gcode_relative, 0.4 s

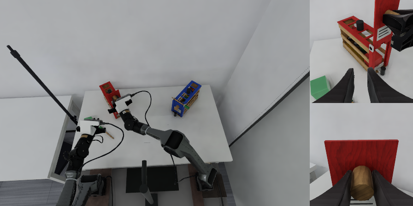R 432 192 231, 87 49 -9, 50 -87 -1, 22. L 280 281 242, 92 -7 -39, -9 -100 -4, 15. Camera -150 -37 1032, 56 -1 -83, -4 -100 -2

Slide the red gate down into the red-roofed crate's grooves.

T1 G91 G1 X2.3 Y1.1 Z-3.4 A-0.1 B-0.2 C0.0 S0.0
T2 G91 G1 X0.0 Y0.0 Z0.0 A0.0 B0.0 C0.0 S15.0
